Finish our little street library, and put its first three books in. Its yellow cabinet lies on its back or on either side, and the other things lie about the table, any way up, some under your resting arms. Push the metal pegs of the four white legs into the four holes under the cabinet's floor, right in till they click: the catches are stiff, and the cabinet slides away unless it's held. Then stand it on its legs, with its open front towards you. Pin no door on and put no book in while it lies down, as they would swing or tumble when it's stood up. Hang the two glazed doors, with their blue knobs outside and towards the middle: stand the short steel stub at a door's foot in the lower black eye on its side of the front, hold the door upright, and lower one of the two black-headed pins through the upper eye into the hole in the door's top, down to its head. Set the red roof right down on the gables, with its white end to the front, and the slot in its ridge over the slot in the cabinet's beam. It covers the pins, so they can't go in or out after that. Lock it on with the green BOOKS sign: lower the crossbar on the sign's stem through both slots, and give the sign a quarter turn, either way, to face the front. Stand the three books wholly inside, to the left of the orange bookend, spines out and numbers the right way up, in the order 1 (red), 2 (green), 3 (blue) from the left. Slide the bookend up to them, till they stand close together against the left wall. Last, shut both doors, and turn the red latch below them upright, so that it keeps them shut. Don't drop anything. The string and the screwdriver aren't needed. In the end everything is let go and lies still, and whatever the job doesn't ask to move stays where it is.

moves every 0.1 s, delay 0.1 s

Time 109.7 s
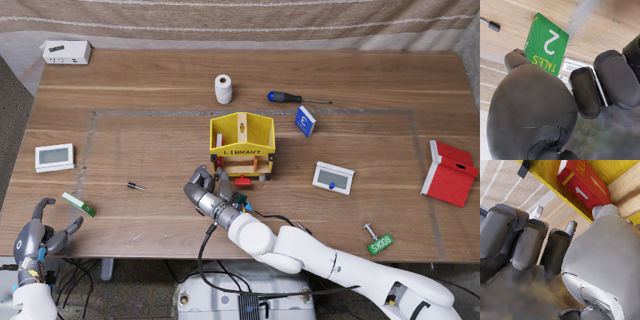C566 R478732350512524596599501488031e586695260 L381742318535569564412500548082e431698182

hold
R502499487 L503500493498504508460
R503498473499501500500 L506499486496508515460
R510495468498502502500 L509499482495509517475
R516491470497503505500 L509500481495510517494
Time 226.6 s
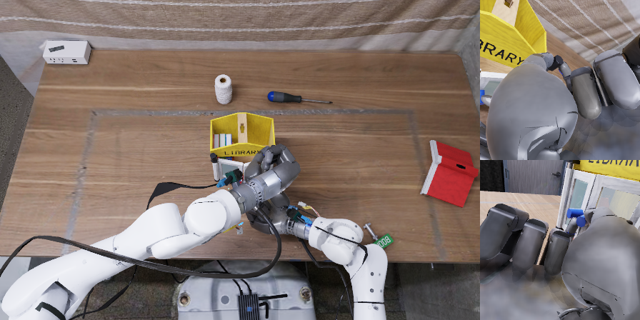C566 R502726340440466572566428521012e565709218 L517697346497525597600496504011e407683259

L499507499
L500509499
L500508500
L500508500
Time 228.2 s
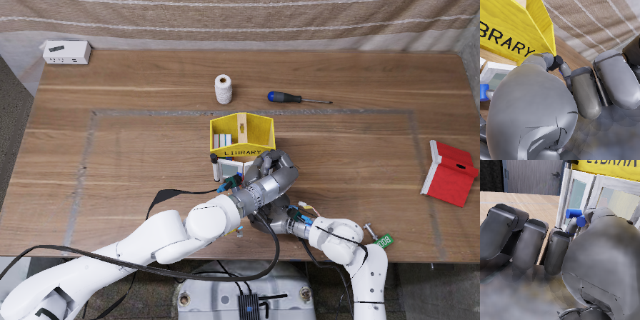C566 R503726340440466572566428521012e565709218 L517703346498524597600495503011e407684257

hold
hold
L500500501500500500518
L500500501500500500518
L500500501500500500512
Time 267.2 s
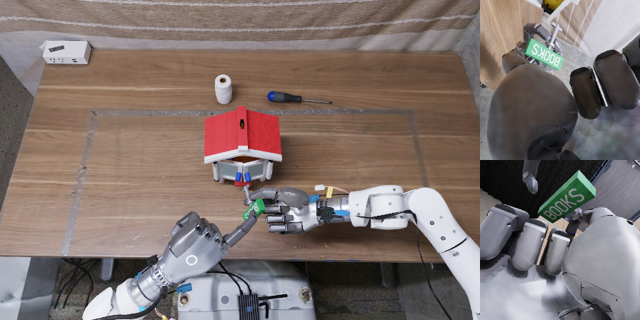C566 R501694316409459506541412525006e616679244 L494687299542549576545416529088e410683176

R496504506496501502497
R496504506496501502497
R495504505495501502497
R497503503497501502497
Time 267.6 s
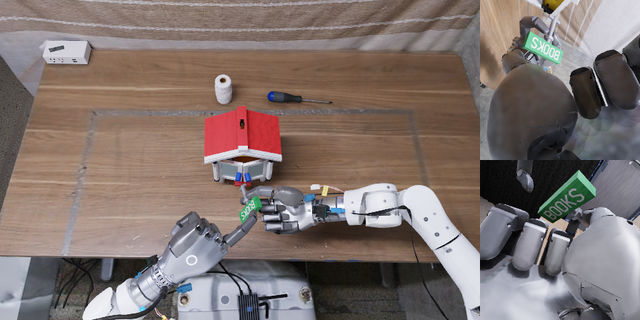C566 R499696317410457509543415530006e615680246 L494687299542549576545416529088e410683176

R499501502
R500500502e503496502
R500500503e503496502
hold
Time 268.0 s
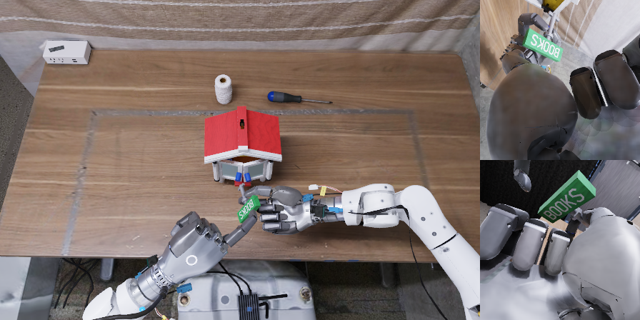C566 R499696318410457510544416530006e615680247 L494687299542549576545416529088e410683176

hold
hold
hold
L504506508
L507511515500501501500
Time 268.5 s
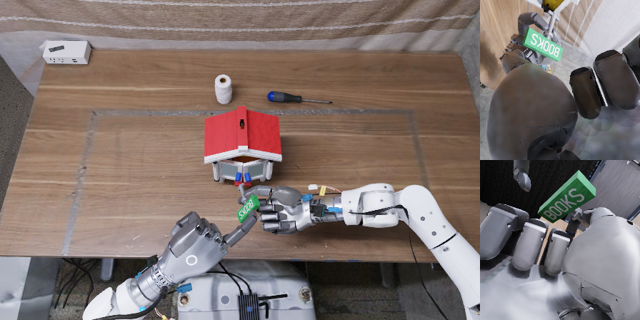C566 R499696318411456510544416530006e615679247 L495688300542549576545416529088e410684177

L507512517
L505507511
L504506509
L504506508
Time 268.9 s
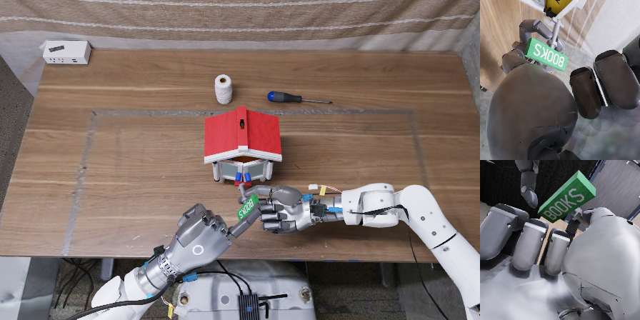C566 R499696318411456510544416530006e615679247 L497691305543549576546416528088e410688182

L504506508
L504505507
L503504507
L503504507
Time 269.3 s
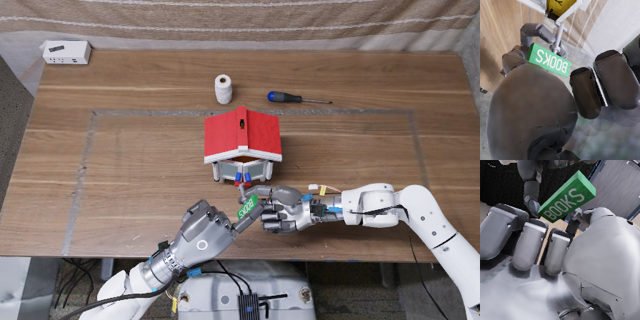C566 R499696318411456510544416530006e615679247 L498693307543549576546416528088e411690185

L503504507
L502503505
L501502503
L500501502
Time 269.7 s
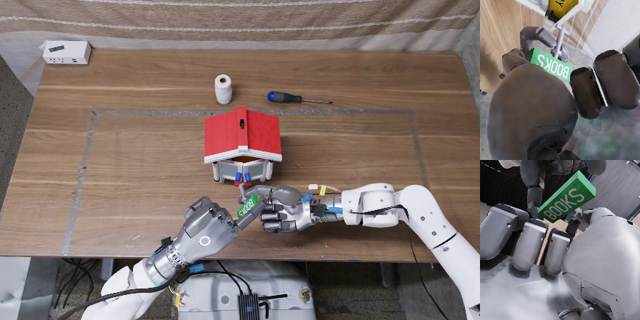C566 R499696318411456510544416530006e615679247 L499694309543549576546416528088e412692187

hold
hold
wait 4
L500500500500500500460
L500500500500500500460
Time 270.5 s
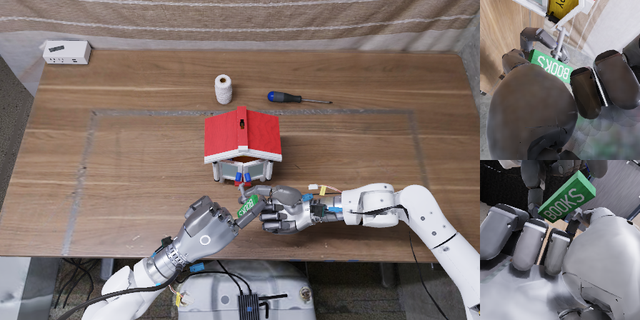C566 R499696318411456510544416530006e615679247 L499694309543549576546416529070e412692187

L500500500500500500460
L500500500500500500460
L500500500500500500460
hold
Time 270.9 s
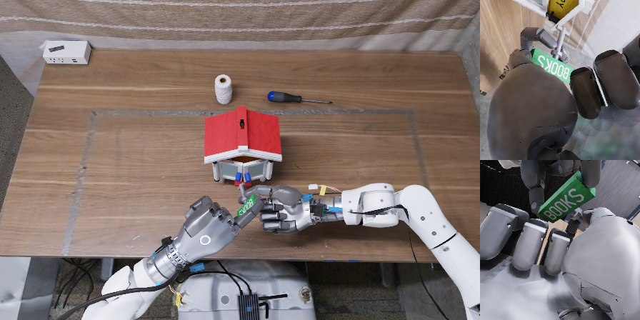C566 R499696318411456510544416530006e615679247 L499695309543549576546416529070e412692187

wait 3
R500500499500500500522
R500500500500500500522
R500500500500500500514
hold
hold
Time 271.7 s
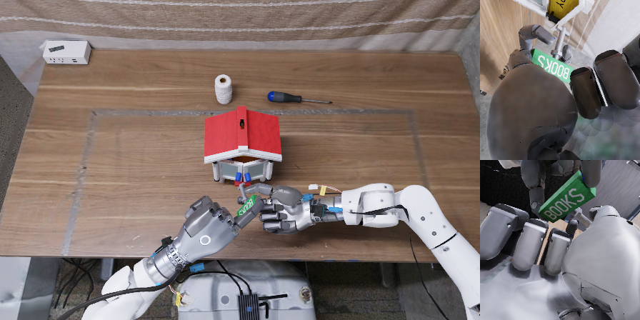C566 R499696318411456510544416530022e615679247 L499695309543549576546416529070e412692187

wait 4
R509503499 L498485501495499498490
R518507498501500499500 L497470502490498495490
R523512498 L496459502491498494490
R515508499 L497475502496499497490
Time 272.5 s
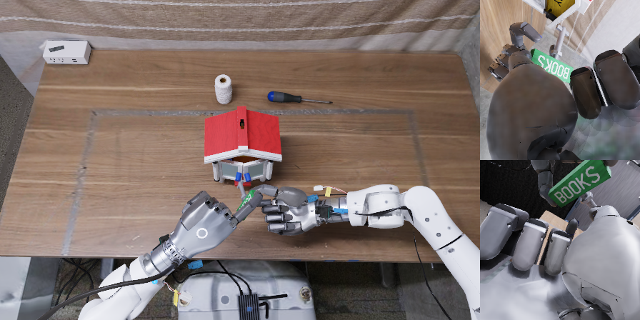C566 R504698317410457509544415529022e617677245 L498686310545555570539417540070e411692188

R515506500503501497500 L497475503496499498490
R520506500505501496500e513484492 L497469503491498495490
R523505500506502496500e514481490 L496460503491497495490
R528506501510502493500 L496461508489496495490
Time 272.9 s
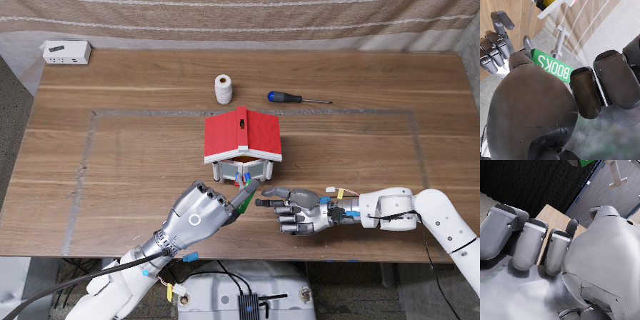C566 R512700318409460508541412523022e621673242 L497675310547561564533421551070e410693192

R533505502513503490500 L495461514487496495490
R522501502508502494500 L497474511493498497490
R521501501509502493500 L498485518493497499490
R528504502513503491500 L500494525485495499490
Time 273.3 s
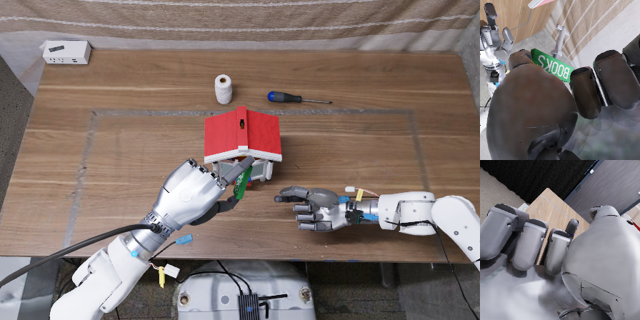C566 R522702319405468506532406509022e626666236 L496666315548568555525429566070e410696204

R535503504515503489500e507487474 L501497533484494500490
R533504501514503490500e502497472 L504501534486494500490
R522500501509503494500 L504502524491496500490
R523500501510503493500 L504502524490497498490
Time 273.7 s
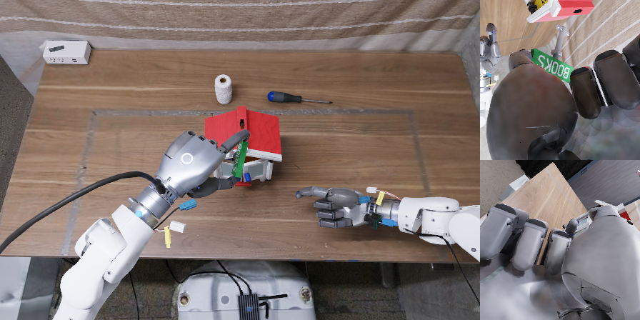C566 R534703321402480505520403489022e628662227 L495668327544578544518444581070e411698222

R530502503514502490500 L503505531485495497490
R535502504516503490500e496507469 L502503536484495494490
R535502503516504490500e495509468 L505499532485496492490
R535501503515504490500 L503498530485496490490
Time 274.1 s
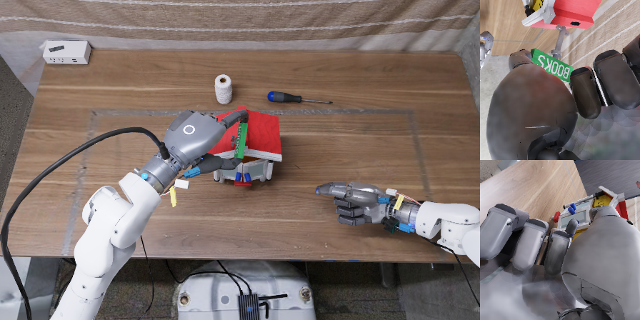C566 R547705324400493505504406467022e628663217 L495671339548583529509463592070e416699237

R535500503515504490500 L504496528485497488490
R534501503515504490500 L503497527486497488490
R530502502514503492500 L501498525487497489490
R520501500509502495500 L501498517491498493490
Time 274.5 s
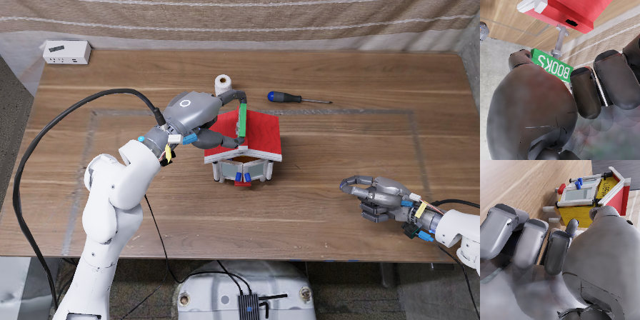C566 R560705326401506510490416447022e626664207 L496670349561578514500482598070e422698248

R518502501507502495500 L501499516492499494490
R517502502507502495500 L502501514492499493490
R516501502507502496500 L500503515492498494490
R510502500504501498500 L500501509495499496490
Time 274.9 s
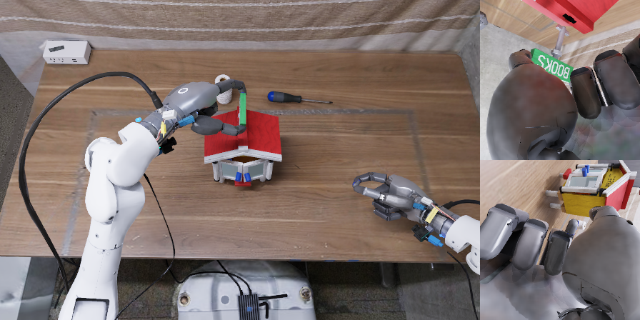C566 R566706327401511513483423439022e625665202 L496671355567574507497493600070e425698253

R507501500502501498500 L500502507497499497490
R506501500502501498500 L500504506497499497490
R506500501 L499505507496499497490e497497503
R505501500502500499500 L499504506497500498490e496497503
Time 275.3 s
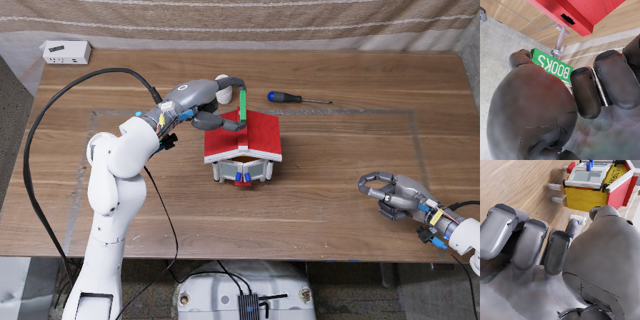C566 R569706327402512514481425437022e624665201 L497672357571570504497498600070e426697254

R504501500 L498506505
R502501500 L499507502
L500506501499499500490
L500504500
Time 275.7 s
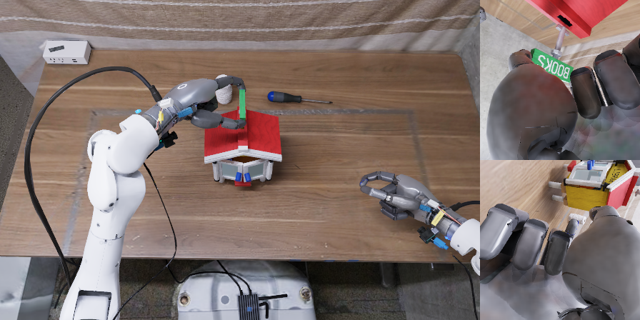C566 R569706327402513514481426436022e624666200 L496674358571570503496499600070e426697254

hold
hold
hold
L500503498
L500506498500501501490
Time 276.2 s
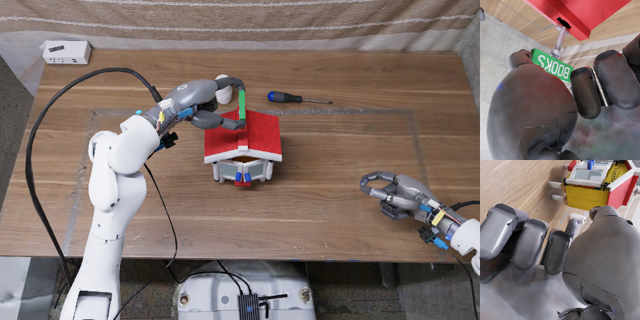C566 R570706327402513514481426436022e624666200 L496675358571570503496500600070e426697254

L500507498
L499507500
L499508500
L499508500
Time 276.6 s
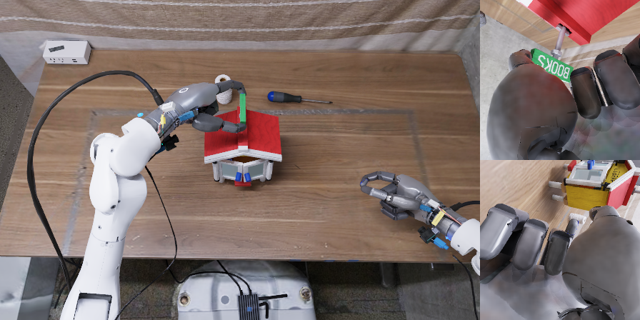C566 R570706327402513514481426436022e624666200 L496677358571571503497499600070e426698253

L499509500
L499509500
L499508500
L499509500
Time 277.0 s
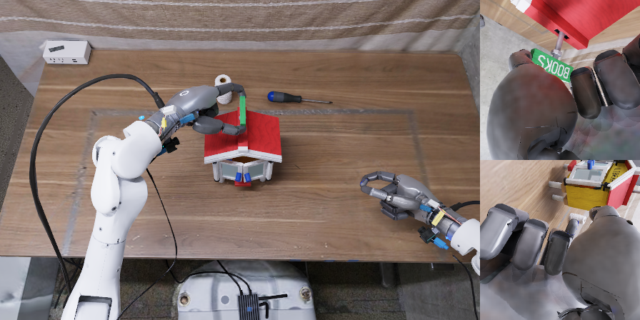C566 R570706327402513514481426436022e624666200 L496679358570571503497499600070e426699251

L499509500
L499509500
L499508500
L499509500
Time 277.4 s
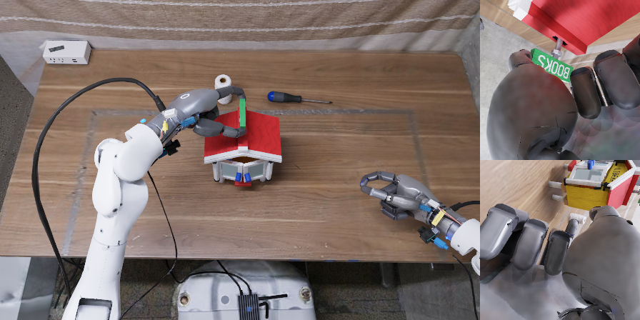C566 R570706327402513514481426436022e624666200 L496682358570571503497499600070e426699250

L499509500
L499509500
L499509500
L499507500
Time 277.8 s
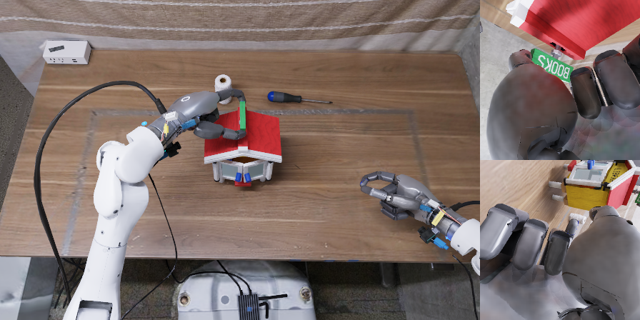C566 R570706327402513514481426436022e624666200 L496685358571571503497499600070e426700249

L499504500
L499502500
hold
hold
L499501500500499501522
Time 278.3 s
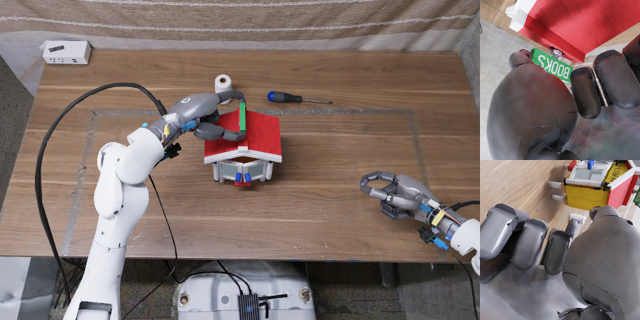C566 R570706327402513514481426436022e624666200 L496685358570571503497499600070e426700248

L499501500500499501522
L500500500500500500519
hold
hold
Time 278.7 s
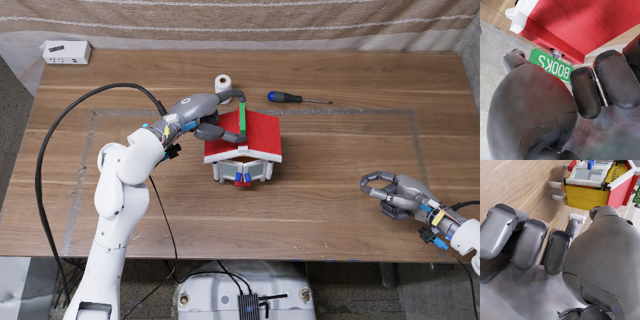C566 R570706327402513514481426436022e624666200 L496686358570571503496500600086e425700248

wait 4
L495490502505495503500
L490480504510490505500
L492478501512489506500
L494483500512489506500
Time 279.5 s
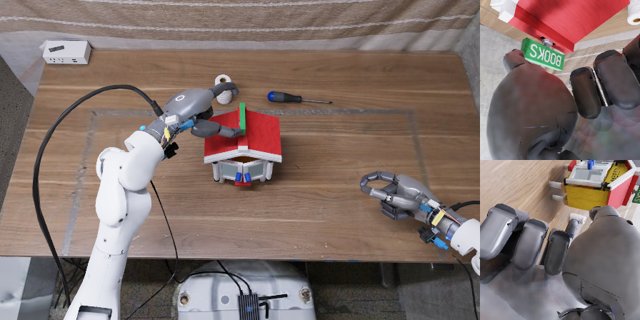C566 R570706327402513514481426436022e624666200 L491680360563575520484487598086e426701246

L495491499512489505500
L496499499511490505500
L497509498509492505500
L498512498507493504500
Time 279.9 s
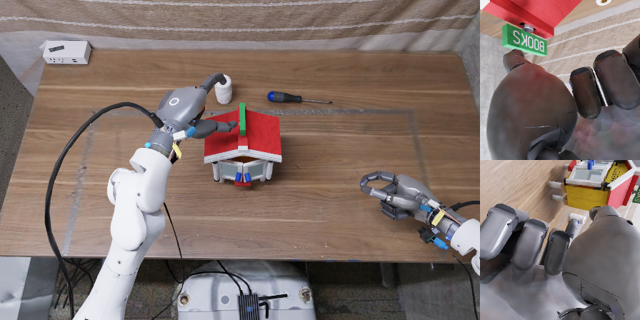C566 R570706327402513514481426436022e624666200 L488676362552574543470469590086e426703240

L499514498504495503500
L501512498503497502500
L507507497
L513506496
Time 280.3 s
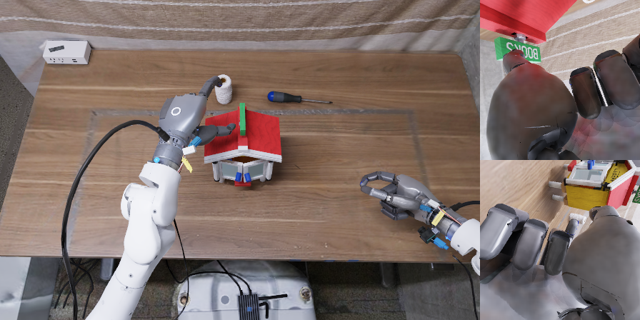C566 R570706327402513514481426436022e624666200 L487680362546573550466463586086e428705236

L518503497
L518502498
L516501501
L515502503
